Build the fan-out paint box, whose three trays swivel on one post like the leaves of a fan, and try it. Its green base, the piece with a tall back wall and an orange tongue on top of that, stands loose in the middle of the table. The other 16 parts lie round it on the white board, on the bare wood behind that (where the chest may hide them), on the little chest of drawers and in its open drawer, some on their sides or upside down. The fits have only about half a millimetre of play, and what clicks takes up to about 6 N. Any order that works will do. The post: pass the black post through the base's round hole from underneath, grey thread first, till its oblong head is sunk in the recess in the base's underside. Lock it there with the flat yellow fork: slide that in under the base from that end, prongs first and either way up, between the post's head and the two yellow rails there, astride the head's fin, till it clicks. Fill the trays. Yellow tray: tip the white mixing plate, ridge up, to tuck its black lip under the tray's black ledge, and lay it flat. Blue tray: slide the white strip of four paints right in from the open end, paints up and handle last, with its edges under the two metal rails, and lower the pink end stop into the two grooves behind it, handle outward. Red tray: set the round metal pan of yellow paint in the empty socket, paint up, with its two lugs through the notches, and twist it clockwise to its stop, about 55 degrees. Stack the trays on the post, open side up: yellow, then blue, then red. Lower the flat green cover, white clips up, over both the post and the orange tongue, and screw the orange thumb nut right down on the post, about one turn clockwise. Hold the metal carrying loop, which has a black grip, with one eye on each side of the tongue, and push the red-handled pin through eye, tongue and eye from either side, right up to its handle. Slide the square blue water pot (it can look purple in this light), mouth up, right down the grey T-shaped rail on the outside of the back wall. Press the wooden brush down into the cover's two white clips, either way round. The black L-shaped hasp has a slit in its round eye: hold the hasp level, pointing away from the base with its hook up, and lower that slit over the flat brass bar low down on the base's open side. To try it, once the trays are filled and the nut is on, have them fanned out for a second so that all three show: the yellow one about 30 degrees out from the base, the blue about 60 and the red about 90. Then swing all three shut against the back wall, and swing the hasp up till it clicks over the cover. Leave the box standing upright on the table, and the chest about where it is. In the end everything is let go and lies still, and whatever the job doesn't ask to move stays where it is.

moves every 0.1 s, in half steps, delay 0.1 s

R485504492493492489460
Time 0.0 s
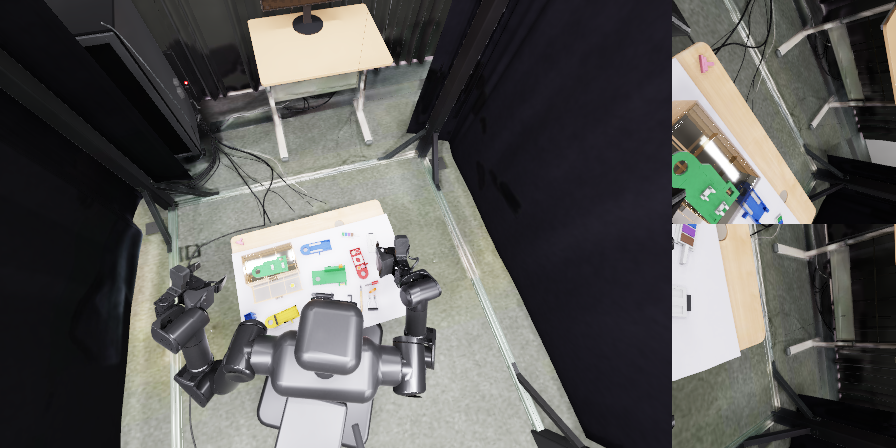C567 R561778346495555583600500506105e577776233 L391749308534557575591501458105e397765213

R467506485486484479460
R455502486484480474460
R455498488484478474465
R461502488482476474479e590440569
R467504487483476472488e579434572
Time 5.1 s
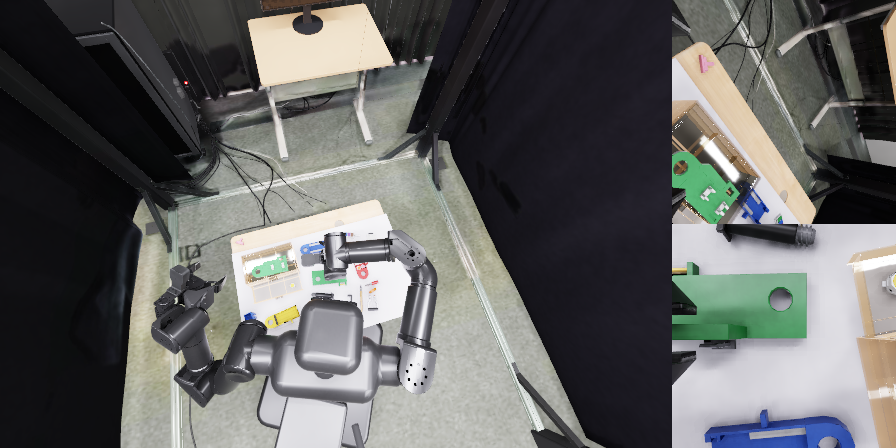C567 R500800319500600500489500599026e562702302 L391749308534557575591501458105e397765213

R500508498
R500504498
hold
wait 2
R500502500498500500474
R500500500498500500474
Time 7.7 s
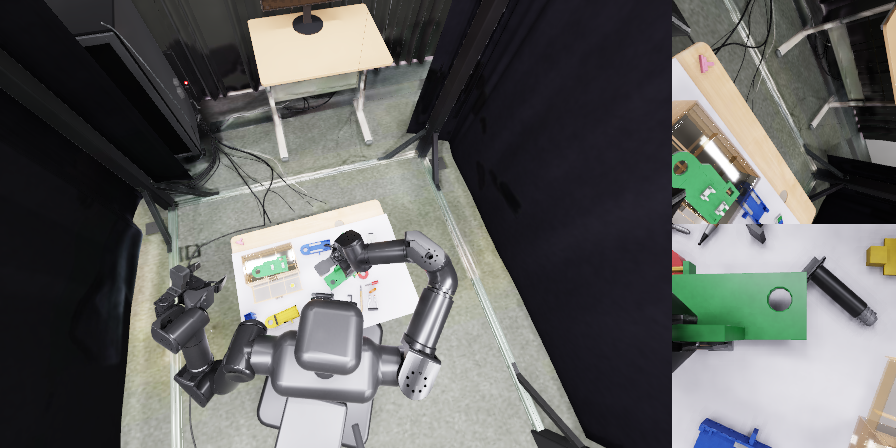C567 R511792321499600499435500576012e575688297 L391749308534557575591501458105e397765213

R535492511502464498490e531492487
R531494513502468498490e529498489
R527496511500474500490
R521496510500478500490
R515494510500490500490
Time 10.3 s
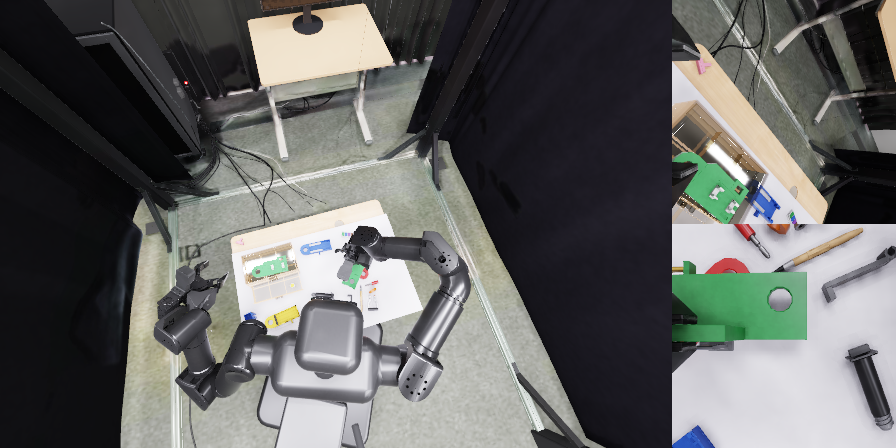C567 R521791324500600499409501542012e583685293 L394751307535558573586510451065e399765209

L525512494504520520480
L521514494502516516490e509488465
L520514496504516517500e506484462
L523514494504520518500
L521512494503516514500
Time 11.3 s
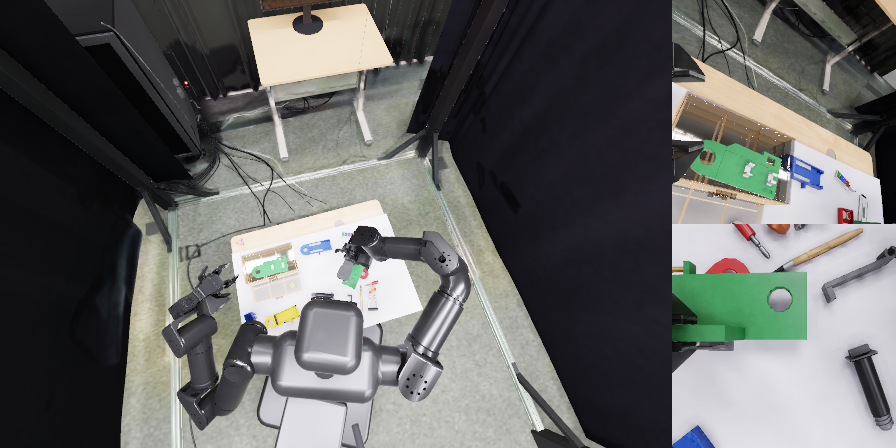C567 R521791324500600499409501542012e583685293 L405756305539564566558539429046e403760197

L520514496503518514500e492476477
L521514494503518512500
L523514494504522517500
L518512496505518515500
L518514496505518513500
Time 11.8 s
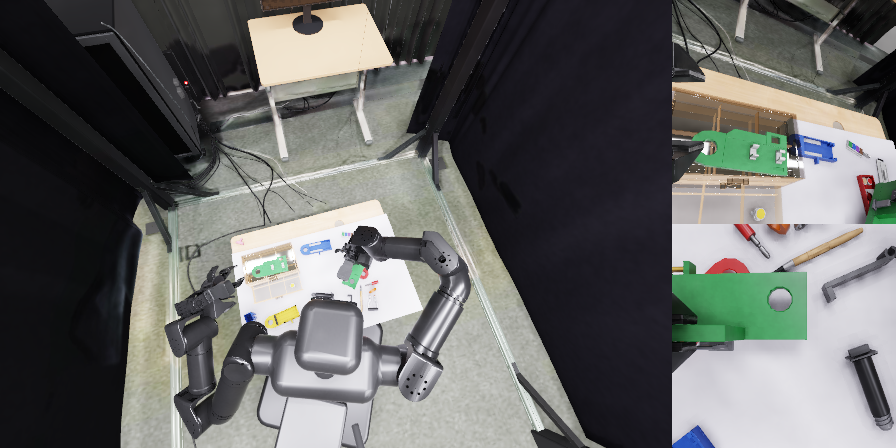C567 R521791324500600499409501542012e583685293 L411759304541567562538549422046e403756193

L522514496504522517500e487478485
L520512496503518512500e485476487
L520514496505518513500
L522516496506522517500
L520512496505520513500
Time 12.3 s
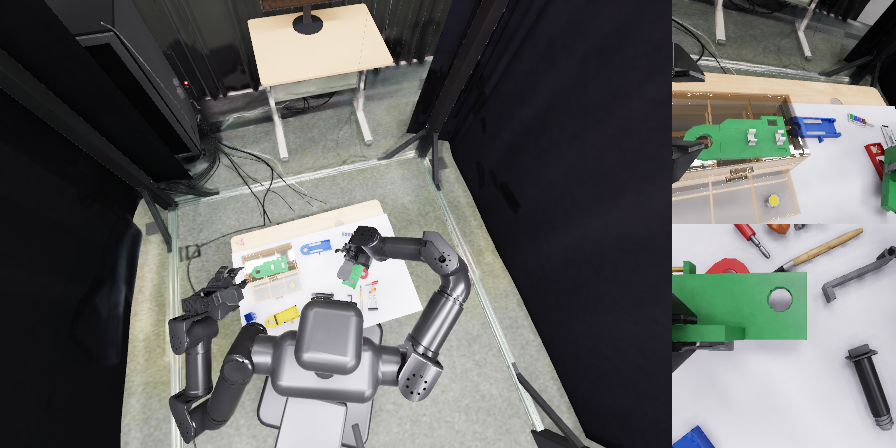C567 R521791324500600499409501542012e583685293 L416762303542569558516557420046e400753191

L520512496505520513500
L523514494507522515500
L520512496505518511500
L518512496505520511500
L522514496507524515500
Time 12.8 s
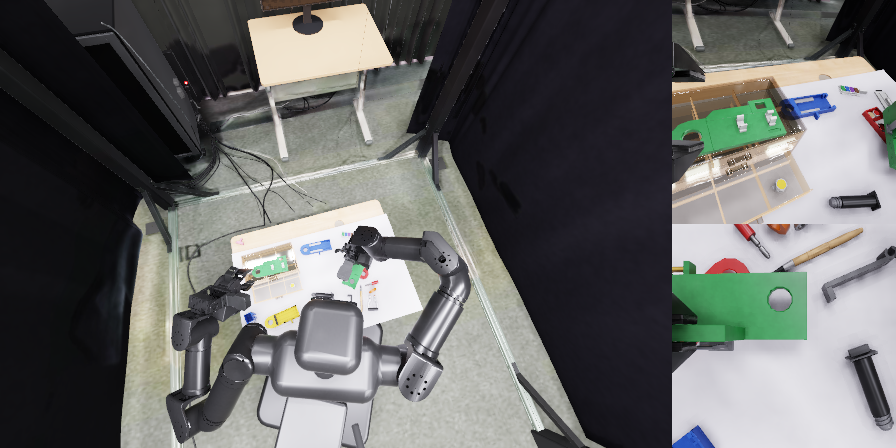C567 R521791324500600499409501542012e583685293 L421765302545571554495562422046e398750191

L518512496505520513500
L520512496505520511500
L524514496507524513500
L520512496505520511500
L520512496505520511500
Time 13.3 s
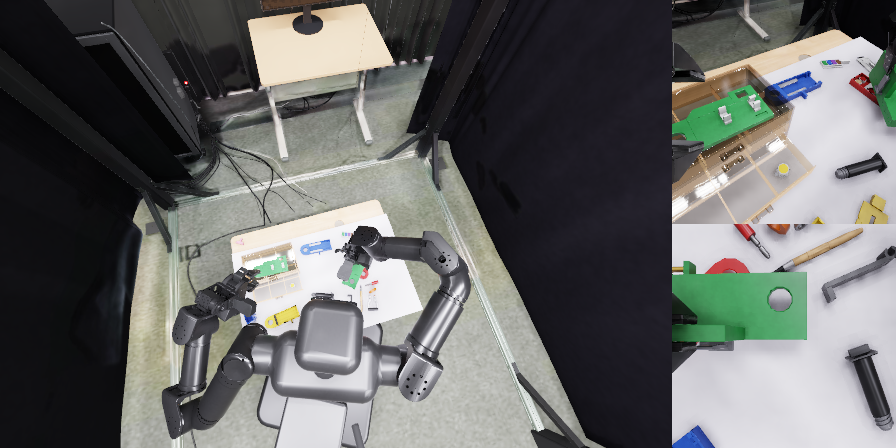C567 R521791324500600499409501542012e583685293 L427768301546573549473565429046e394749193

L522514496507522513500
L520512496507520511500
L518510496505518509500
L517510496505518509500
L516508498505518507500
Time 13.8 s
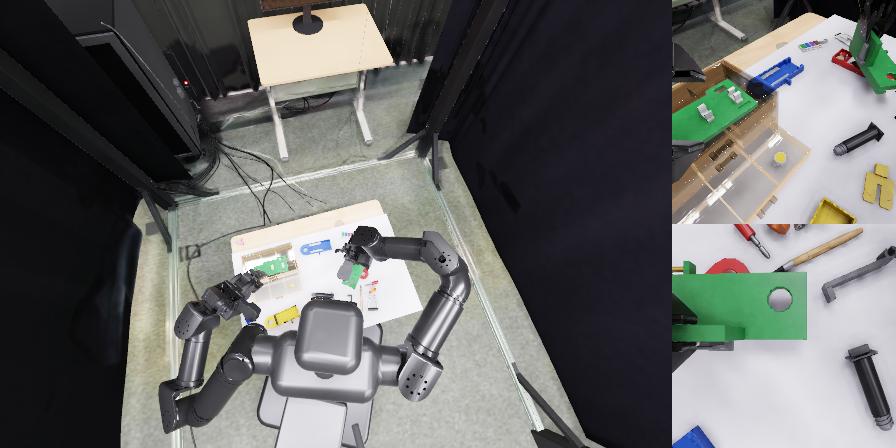C567 R521791324500600499409501542012e583685293 L432770300548575545455565439046e390748196

L514508497505514507500
L512508499503512506500
L514506497504514504500
L512506499504512504500
L510506499504510504500
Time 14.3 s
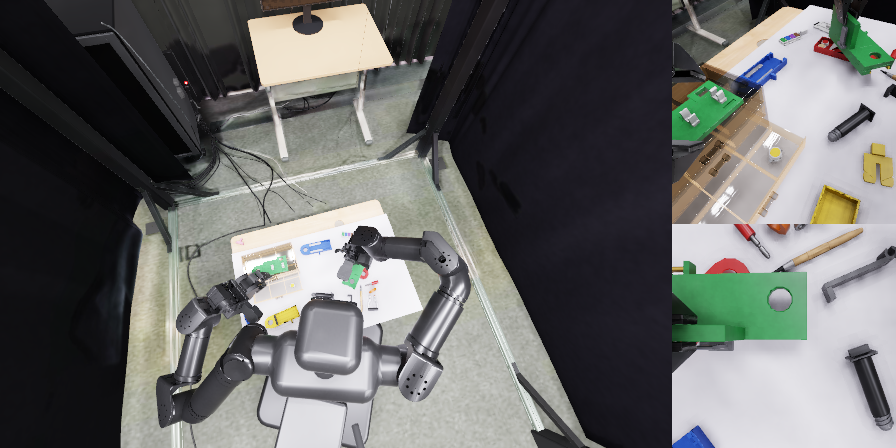C567 R521791324500600499409501542012e583685293 L435772300549576542445565447046e387747199

L510504499504510504500
L508504499504510504500
L506504499502508502500
L506504499502506502500
L506504499502506502500
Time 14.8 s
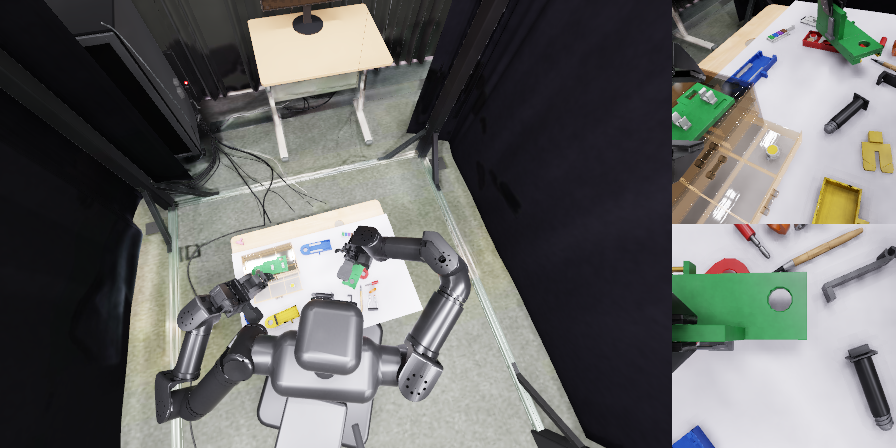C567 R521791324500600499409501542012e583685293 L437773299550577541439564453046e385747201

L506502499502506502500
L506502501502506502500
L506502501502506502500
L506502501
L504502498502504502500
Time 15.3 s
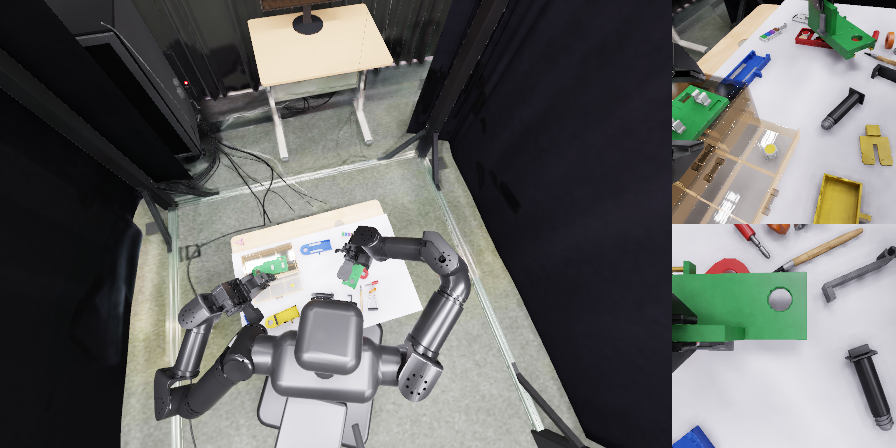C567 R521791324500600499409501542012e583685293 L438774299550577539436564457046e384746202

L504502498504506502500
L506502499502506502500
L506504501502504502500
L504504500502504502500
L506502499502506500500
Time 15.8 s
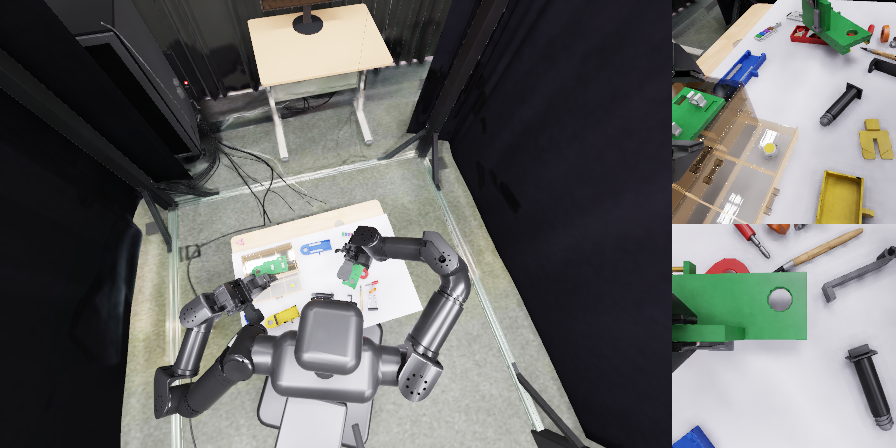C567 R521791324500600499409501542012e583685293 L439775299550577539433563461046e384746203

L504502498502506502500
L504502500
hold
hold
hold
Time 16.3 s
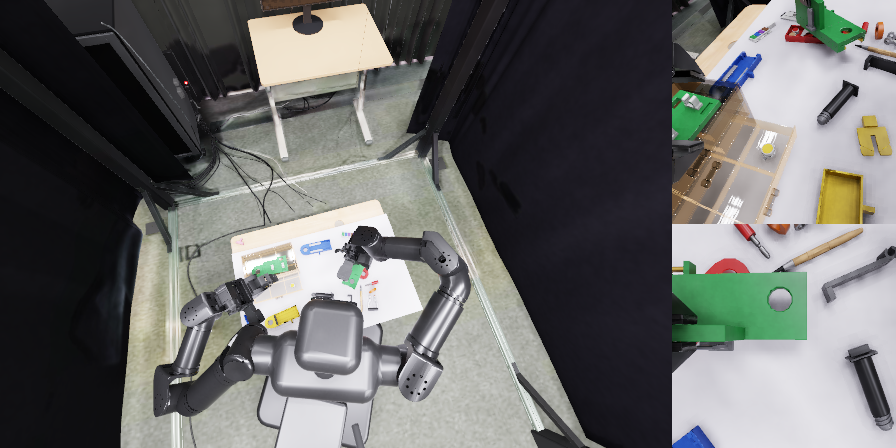C567 R521791324500600499409501542012e583685293 L440775299550577538431563463046e383746205

hold
L510506497504512504500
L520510496509524509500
L520510496507522507500
L520510496507522507500
L522512496509526507500
L518510496507520507500
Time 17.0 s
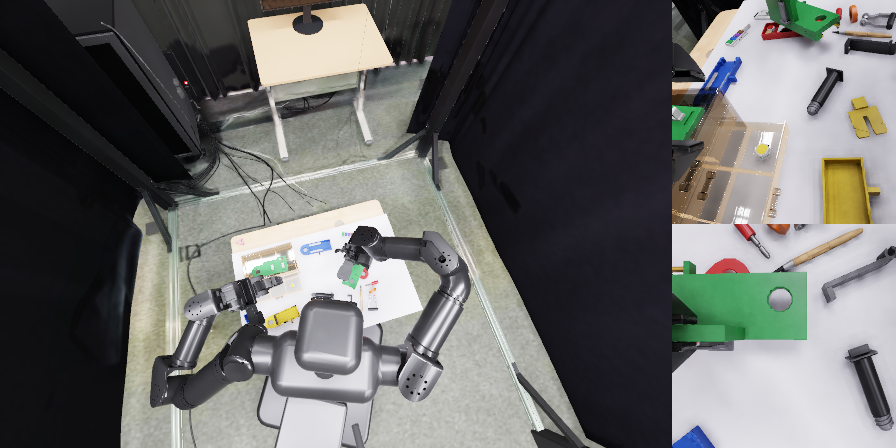C567 R521791324500600499409501542012e583685293 L445777298552578534421559484046e379745211

L518512496507520507500
L527512495509526507500
L520510496508522505500
L520510496508522505500
L522512496509526507500
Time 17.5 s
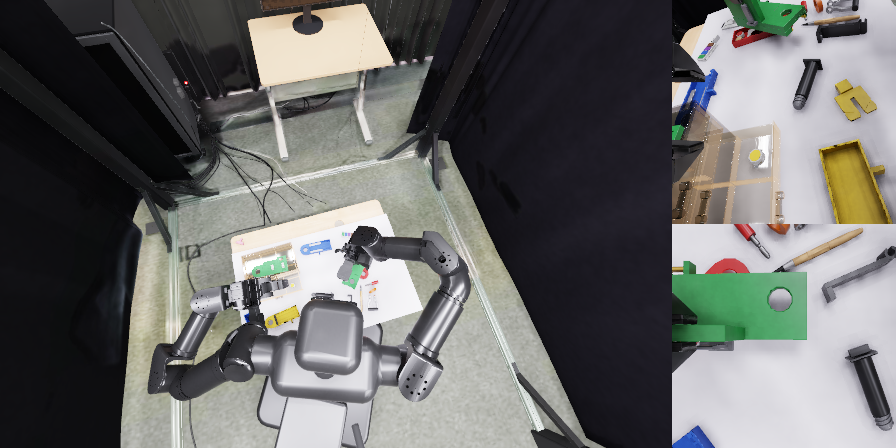C567 R521791324500600499409501542012e583685293 L450780297554579529417555504046e376745218

L520510496508522505500
L520510496508522505500
L523512494509526507500
L520510496508522505500
L520510496508522503500
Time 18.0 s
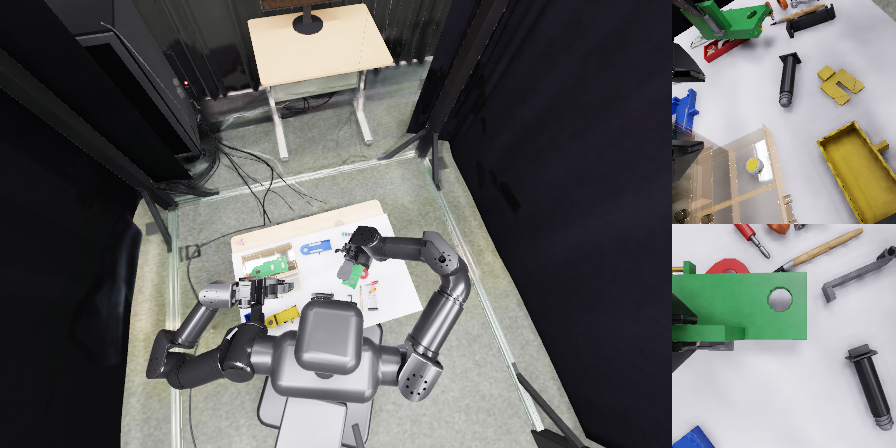C567 R521791324500600499409501542012e583685293 L456783296555580524417549526046e374744227

L523514494510526505500
L521510494508522505500
L521510494508522503500
L525512494512526503500
L520510496510522503500
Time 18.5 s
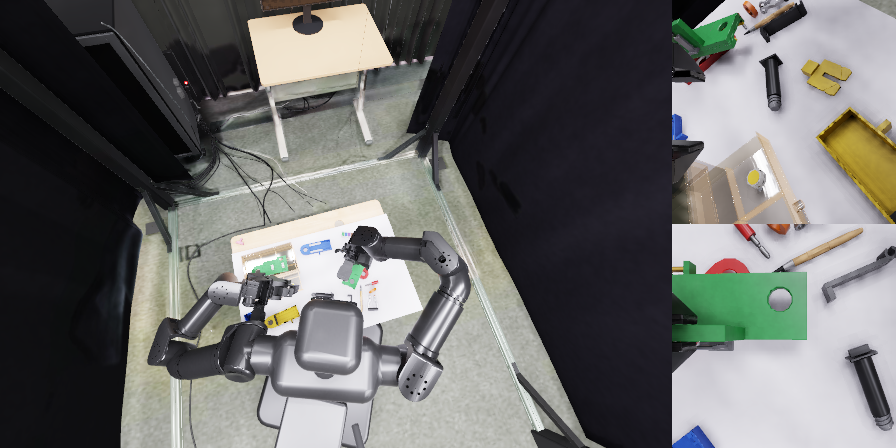C567 R521791324500600499409501542012e583685293 L461786295557580520423543547046e373744235

L521508494508524503500
L525512494510528503500
L520510496510522503500
L521508494510522503500e501498528
L525510492510526503500e501496534
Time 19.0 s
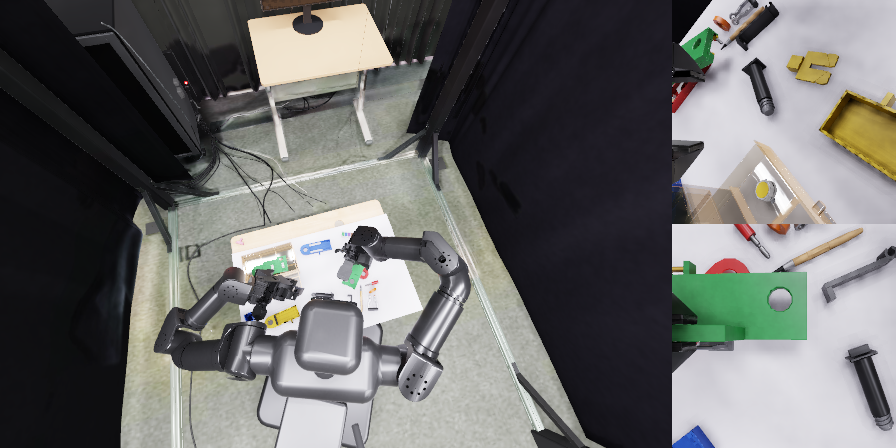C567 R521791324500600499409501542012e583685293 L466789294558580515434536566046e375746243

L521510494508522503500
L523510492508522501500
L525510492512526501500e506500525
L521508494510522501500e495486526
L521510494510522501500
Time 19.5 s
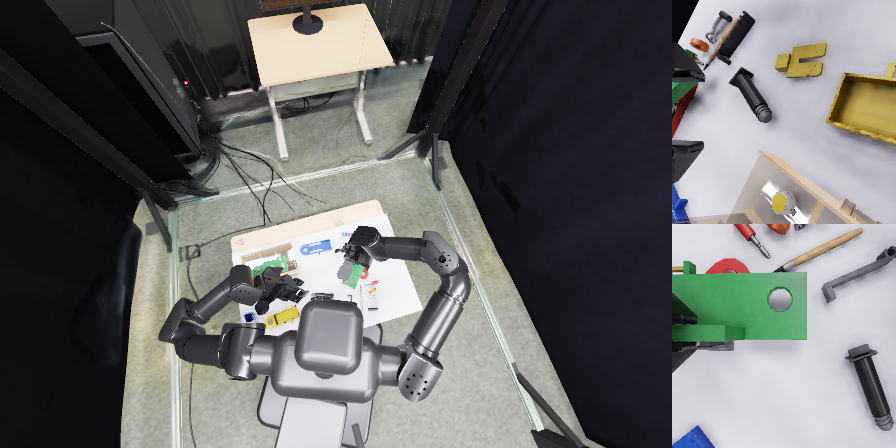C567 R521791324500600499409501542012e583685293 L472791293559580510449528581046e376747250

L525512492510526499500
L523508492508522499500e502492522
L521508492510522501500e495484526
L523512492510526501500
L523510490508524499500
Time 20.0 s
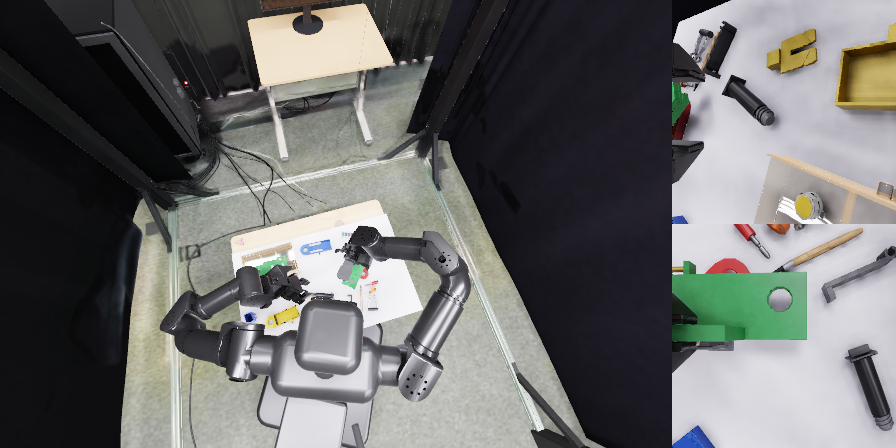C567 R521791324500600499409501542012e583685293 L477794293560580505467520592046e377745255

L521508492508520499500
L519508492508518499500
L517508494508518499500e498490516
L515508493506516499500e498488516
L513508493506514501500
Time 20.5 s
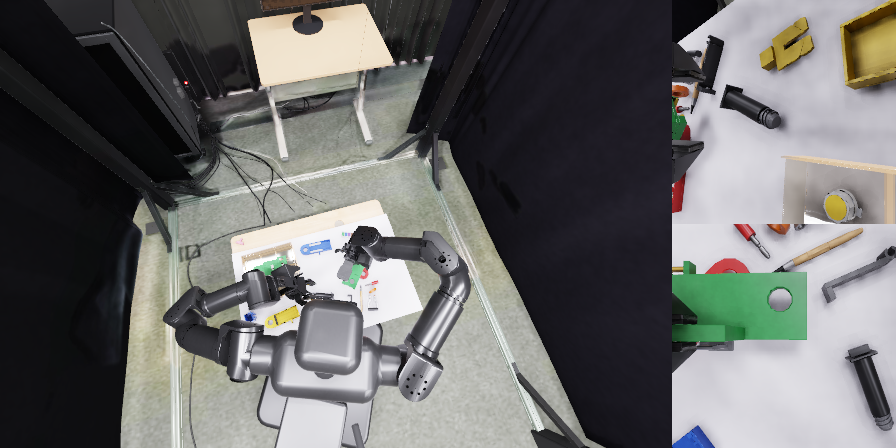C567 R521791324500600499409501542012e583685293 L482796292562578501483512598046e377745259

L513508493506514501500
L513506493504512498500
L513504495504512498500
L508504497504510498500
L508504497504508498500
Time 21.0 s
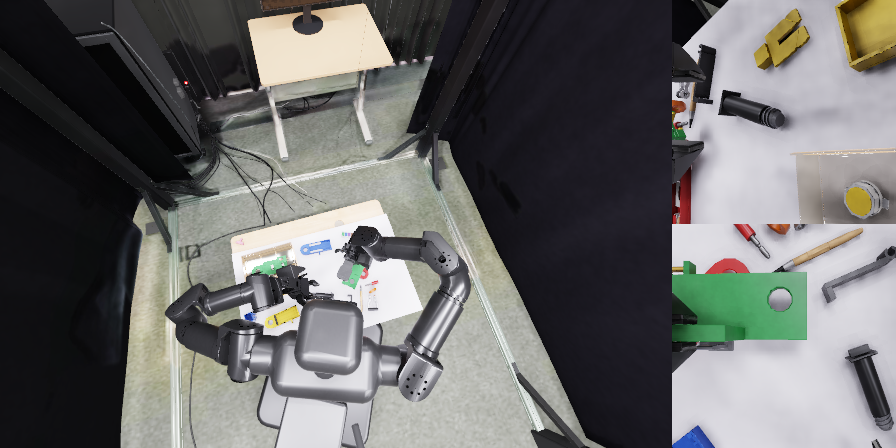C567 R521791324500600499409501542012e583685293 L485797291563578499494507600046e378744261

L504506496502506500500
L506504497502506500500
L506504499502506500500
L508504497502506498500
L506502499502506498500
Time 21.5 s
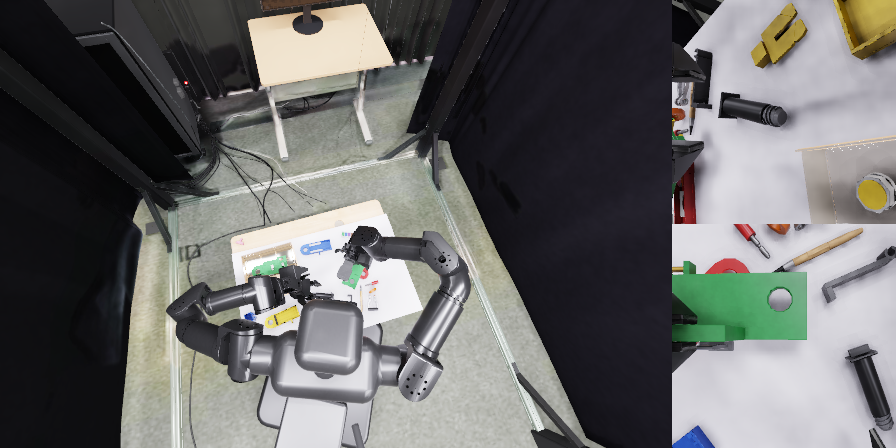C567 R521791324500600499409501542012e583685293 L486798291563578497499504600046e378744262

L504504496
L502504500502504500500
L504504498502506500500
L506502499
L506502499502504500500
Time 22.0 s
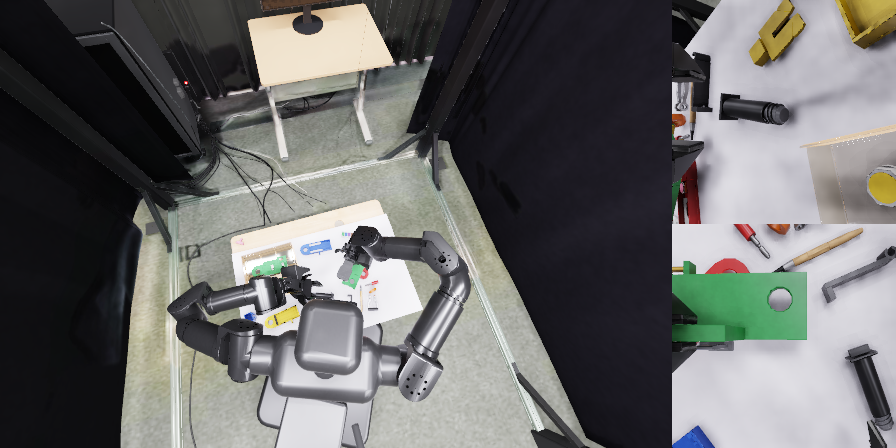C567 R521791324500600499409501542012e583685293 L487799290563578496503502600046e378744263

L504504498502506498500e499492508
L504502496500506498500
L500504498502504500500
L504504500502504500500
L504504498
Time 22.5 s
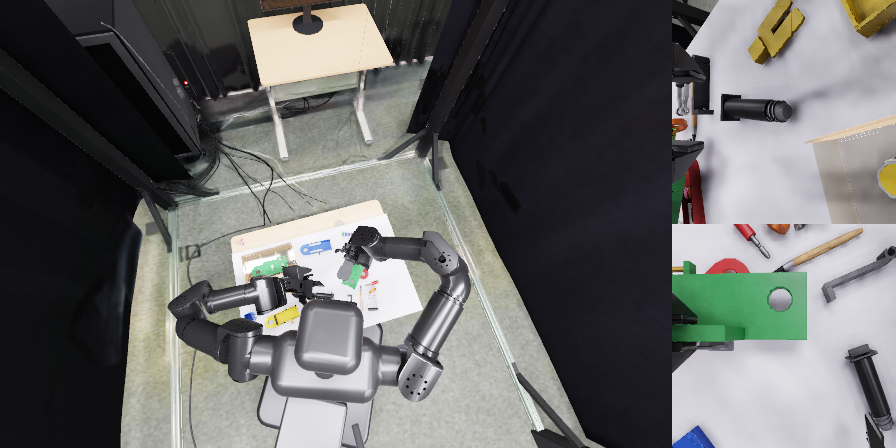C567 R521791324500600499409501542012e583685293 L488799290563577495508500600046e378743264

hold
hold
hold
hold
L496512500500502500489
L494522497500502500489
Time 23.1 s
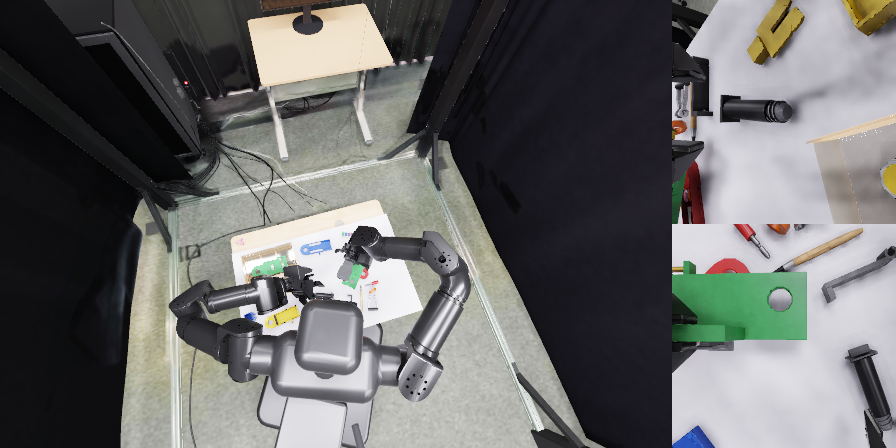C567 R521791324500600499409501542012e583685293 L489800290563577495509500600043e379743264

L490530497500500502492
L490528495
L494516497
L494516497
L494518497
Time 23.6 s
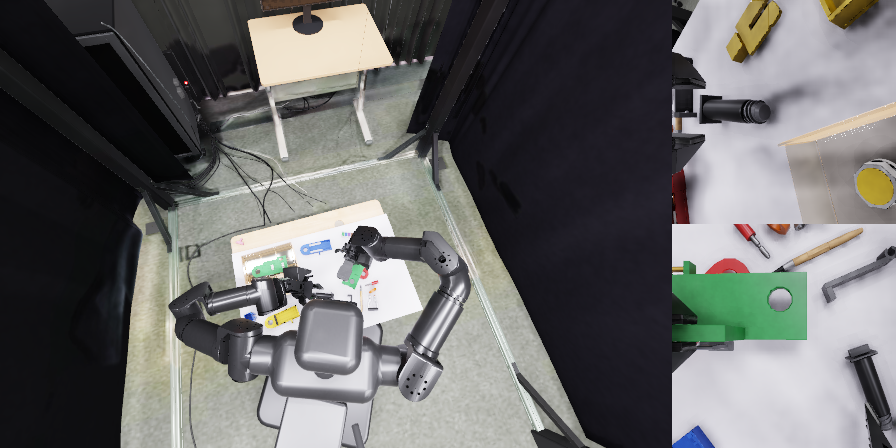C567 R521791324500600499409501542012e583685293 L487805290563577495509499600035e378743262

L492520495
L494518497
L496516500
L494516497
L496508498
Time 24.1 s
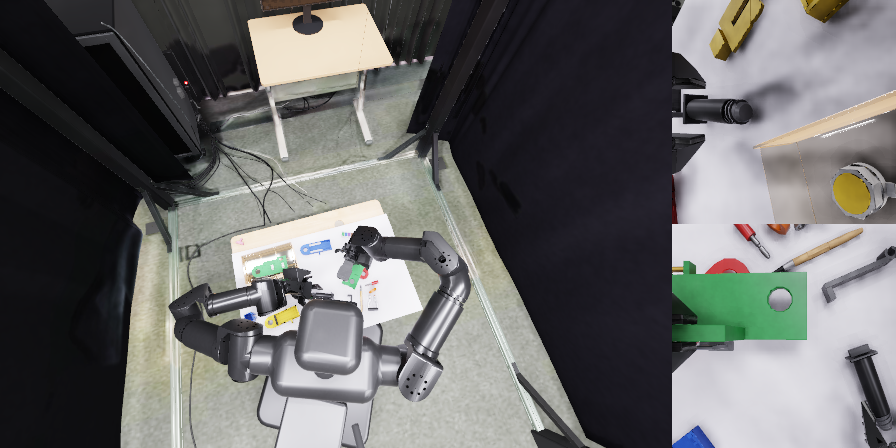C567 R521791324500600499409501542012e583685293 L486809290563578495509499600035e378743261

L498508498
L498510500
L498512498
L500510498
L500508498
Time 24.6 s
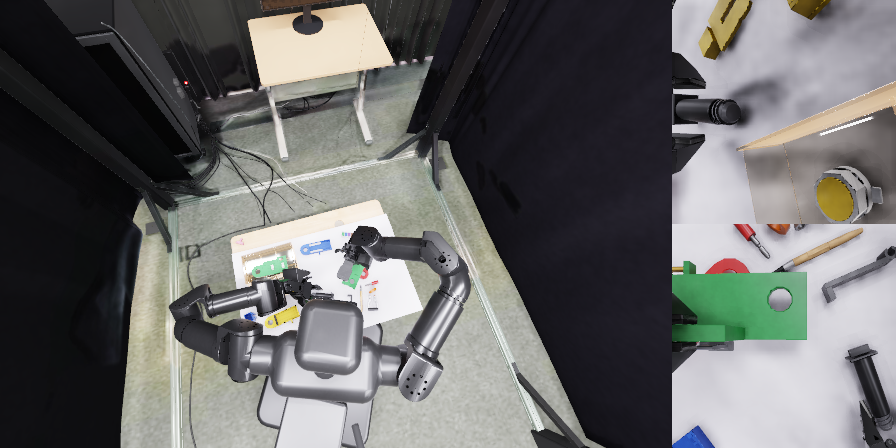C567 R521791324500600499409501542012e583685293 L486812290563578495509500600035e378744261

L500508498500502500500
L500508498
L500504498
L500504500
L500504500
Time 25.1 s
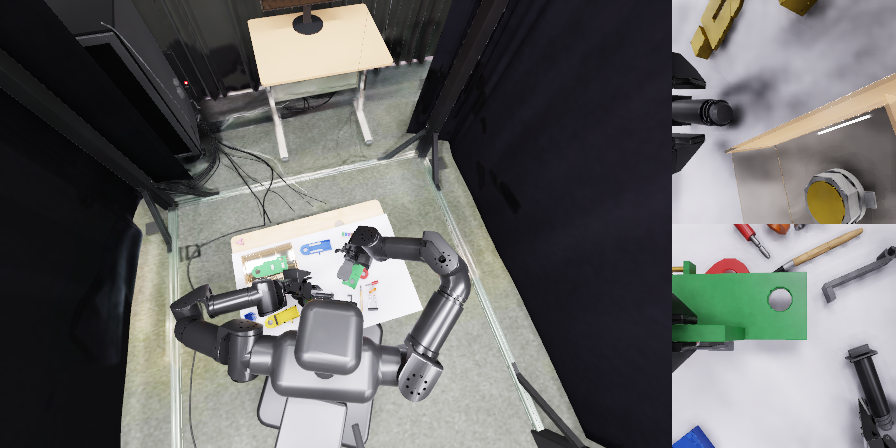C567 R521791324500600499409501542012e583685293 L486813290563578494510500600035e378744261

L500506498
L500506498
L500506498
L500506498
L500506498
